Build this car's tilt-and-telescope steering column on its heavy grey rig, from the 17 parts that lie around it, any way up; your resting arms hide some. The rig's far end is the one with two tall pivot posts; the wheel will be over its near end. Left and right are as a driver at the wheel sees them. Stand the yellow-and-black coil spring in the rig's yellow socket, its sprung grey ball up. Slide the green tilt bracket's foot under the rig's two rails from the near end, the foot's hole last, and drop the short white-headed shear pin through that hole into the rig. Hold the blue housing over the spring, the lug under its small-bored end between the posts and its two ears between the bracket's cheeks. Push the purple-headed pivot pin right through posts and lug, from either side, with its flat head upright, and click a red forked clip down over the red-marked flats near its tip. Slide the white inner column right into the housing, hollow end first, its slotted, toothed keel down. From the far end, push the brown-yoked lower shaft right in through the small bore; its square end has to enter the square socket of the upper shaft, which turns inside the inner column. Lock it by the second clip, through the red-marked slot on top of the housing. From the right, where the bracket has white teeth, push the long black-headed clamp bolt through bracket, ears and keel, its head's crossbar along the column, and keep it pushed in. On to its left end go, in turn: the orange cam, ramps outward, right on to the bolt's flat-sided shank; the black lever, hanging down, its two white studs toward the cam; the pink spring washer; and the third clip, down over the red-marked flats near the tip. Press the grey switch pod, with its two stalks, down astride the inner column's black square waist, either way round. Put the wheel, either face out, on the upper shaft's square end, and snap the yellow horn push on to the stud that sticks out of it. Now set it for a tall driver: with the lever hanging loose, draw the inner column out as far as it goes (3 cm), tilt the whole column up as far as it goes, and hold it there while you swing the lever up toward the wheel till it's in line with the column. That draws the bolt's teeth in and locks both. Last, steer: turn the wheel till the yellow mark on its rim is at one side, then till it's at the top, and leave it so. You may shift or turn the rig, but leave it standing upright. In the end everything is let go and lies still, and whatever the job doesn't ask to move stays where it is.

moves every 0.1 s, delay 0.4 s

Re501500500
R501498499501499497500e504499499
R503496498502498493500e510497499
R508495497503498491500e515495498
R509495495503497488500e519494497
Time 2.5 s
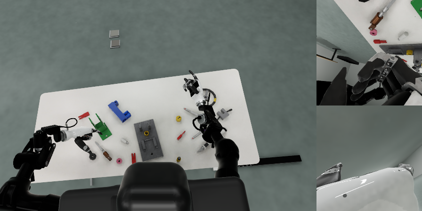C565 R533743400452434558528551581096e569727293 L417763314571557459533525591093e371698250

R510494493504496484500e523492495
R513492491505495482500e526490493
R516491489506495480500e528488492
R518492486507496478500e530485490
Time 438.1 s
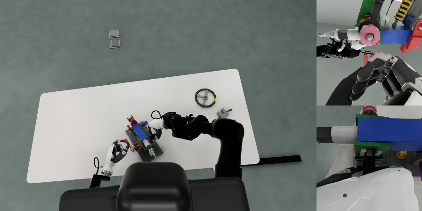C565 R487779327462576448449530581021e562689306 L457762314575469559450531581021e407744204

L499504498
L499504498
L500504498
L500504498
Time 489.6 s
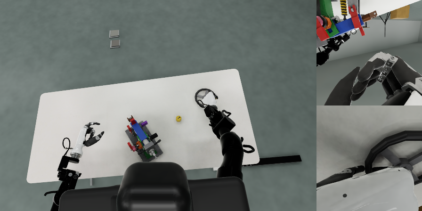C565 R576803384528595514454500589012e571718298 L425752331585501553447495585041e389737216

hold
R499487500
R499475500
R507460508
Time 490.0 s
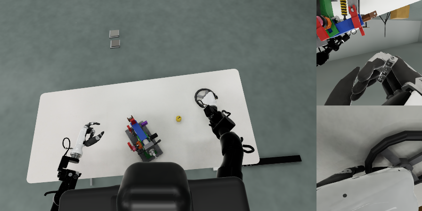C565 R576803384527595514454500589012e573716298 L425752331585501553447495585041e389737216

R513455513
R510470510
R504488505
R501498501
R501498502
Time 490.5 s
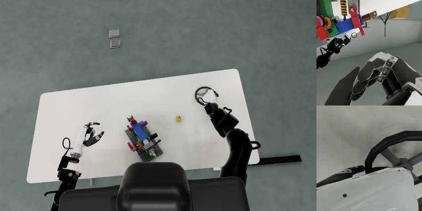C565 R577791385527595513454501589012e577709299 L425752331585501553447495585041e389737216

R501498502
R501498502
hold
hold
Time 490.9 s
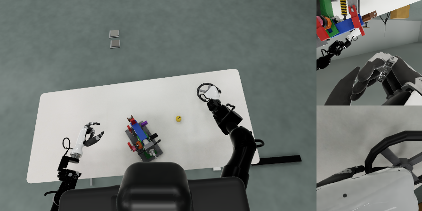C565 R578789386527595514454500589012e579705299 L425752331585501553447495585041e389737216

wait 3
R499501499e500500500
R496503496499501503493e502499499
R491505492499503508493e506499497
R489505489498504512493e509499496
R487507484497506516493e512498494
R483506482497508519493e514498493
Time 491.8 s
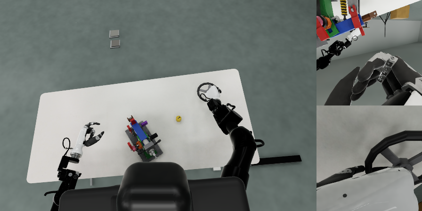C565 R577789386526596513454500589011e580705298 L425752331585501553447495585041e389737216

R480504480497509521493e516498491
R478501478497511523493e517497490
R478497477496513524493e518496489
R477492477496514526493e519495487
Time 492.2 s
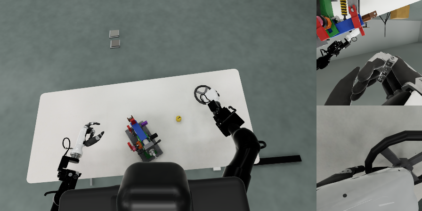C565 R570791381507599510461494592011e582704297 L425752331585501553447495585041e389737216

R478487477496515527493e520494486
R480484476494516527493e520494484
R481480476493518527493e520493483
R483478476492519526493e519492482
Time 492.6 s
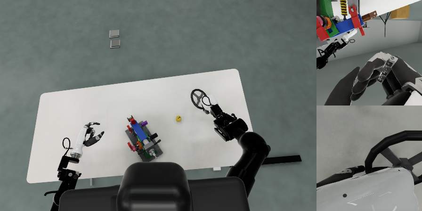C565 R558790371468595508484487598011e590703292 L425752331585501553447495585041e389737216

R485476475491518525493e518491481
R487475474490518524493e518491480
R489475473489518523493e517490480
R490476471488517522493e515489480
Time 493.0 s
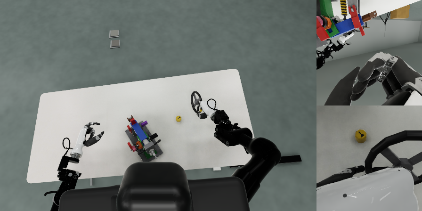C565 R548781362435575512514496599011e598700286 L425752331585501553447495585041e389737216

R491477469488516520493e514489480
R491479467487515517493e513489480
R491482466486513516493e511489481
R491483465486512514493e509488482
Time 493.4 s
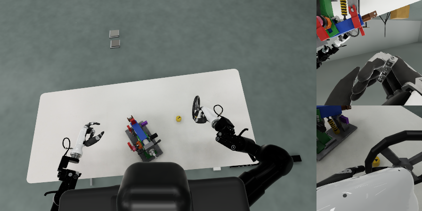C565 R542771351417551522537521591011e604696278 L425752331585501553447495585041e389737216

R492485465486511512493e508488483
R492487465486508510493e507489484
R493490467487507508493e506491485
R494492469488506507493e504492487
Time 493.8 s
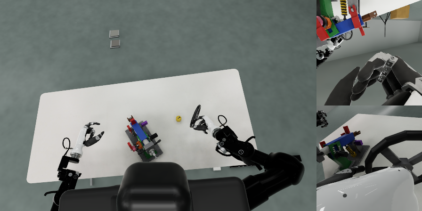C565 R537763337412535532546548575011e608691270 L425752331585501553447495585041e389737216

R494494472490505505493e503492489
R496495478492504504493e502494491
R496496483494502503493e502495493
R499498490497501501493e501497496
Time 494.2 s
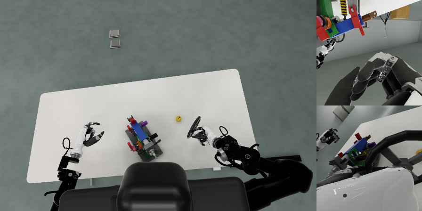C565 R533758323411529535545568558011e611688265 L425752331585501553447495585041e389737216

R500499496e501499498
hold
hold
hold
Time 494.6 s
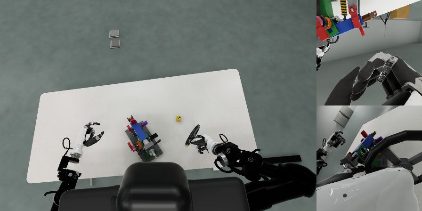C565 R532757316411529536544574550011e611686262 L425752331585501553447495585041e389737216

hold
R499500498498500501493e500501500
R495502495495502503493e500504501
R489505491491504507493e500509503
R483508485487505511493e500514504
R479508481484507513493e500519503
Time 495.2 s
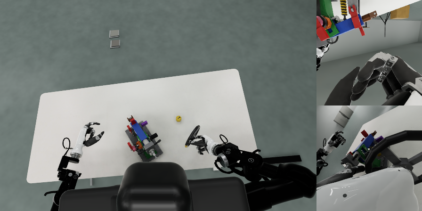C565 R531757315411529536544575549011e611686262 L425752331585501553447495585041e389737216

R475506478480509515493e500523502
R472504477477510518493e499527499
R472501477475511519493e499529496
R472497478474512520493e499530492
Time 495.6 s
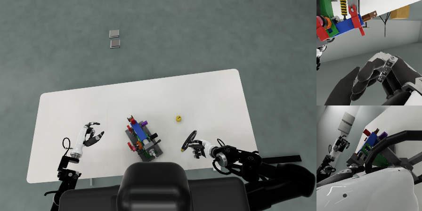C565 R527759311411524538538586534011e611690262 L425752331585501553447495585041e389737216

R473493480473513521493e498531488
R476490484473514521493e498530484
R480487488474515521493e497528481
R485486493476514520493e497526479
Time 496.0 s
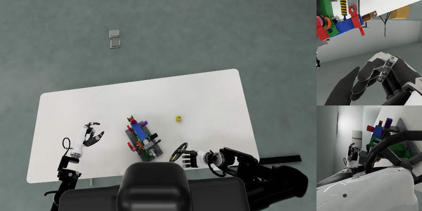C565 R514759301413513547511599493011e611702261 L425752331585501553447495585041e389737216

R489486496478513518493e496522479
R493486499481512515493e496519480
R496488501485510513493e496515482
R498491502489507510493e497511487
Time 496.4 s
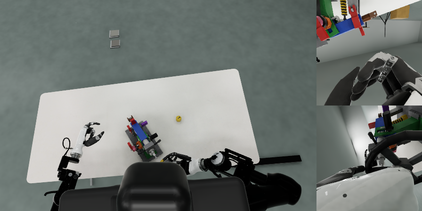C565 R506754296421508561477588458011e610713254 L425752331585501553447495585041e389737216

R499495502493505506493e498506492
R499498501497502502493e499503497
hold
hold
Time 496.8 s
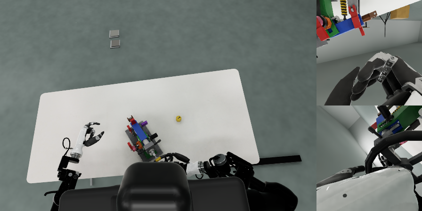C565 R504749296429509570455570445011e609719248 L425752331585501553447495585041e389737216

hold
hold
R498499502
R497500504501500501493
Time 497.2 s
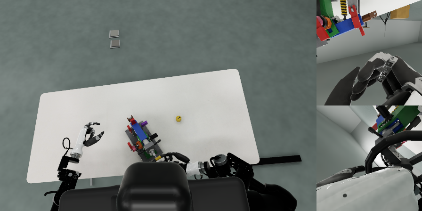C565 R504749296430510571453568444011e608720247 L425752331585501553447495585041e389737216

R497500504
R497500502e504489514
R497501503e504487518
R499504505
R498503506
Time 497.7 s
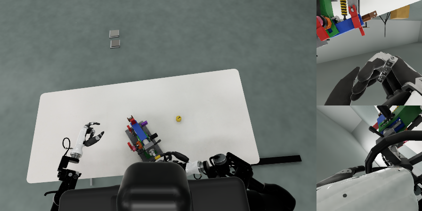C565 R503748297430508571452568445011e608720248 L425752331585501553447495585041e389737216

R497503506
R496503505e500493515
R496502505e501491516
R499502504
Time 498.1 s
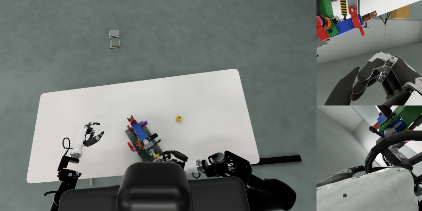C565 R502749299430508571452568444011e608718253 L425752331585501553447495585041e389737216

R500502503
R500502502
R499501502e500493509
R498501502e501492511
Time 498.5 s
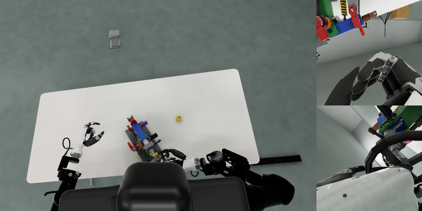C565 R500749301430508571452568444011e608717257 L425752331585501553447495585041e389737216

R500502503
R500501502
R500501502
R499502503
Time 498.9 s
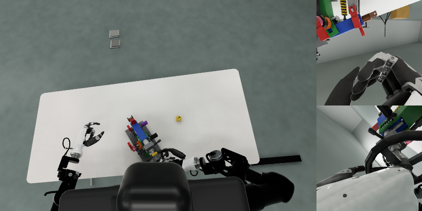C565 R499750301430508571452567444011e608716259 L425752331585501553447495585041e389737216

R499502502e499495507
R498502503e499495509
R498502506
R498502505
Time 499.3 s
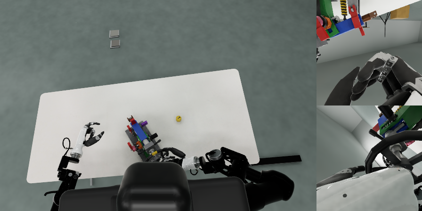C565 R499750302430508571452568444011e608715260 L425752331585501553447495585041e389737216

R498501503
R499501502
R499501502
R499501502e499496506
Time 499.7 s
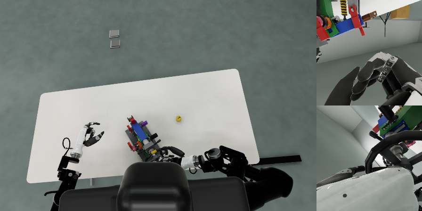C565 R498750304430508571452568444011e607715263 L425752331585501553447495585041e389737216

R499502502e499495507
R500501503
R500501503
R499501502
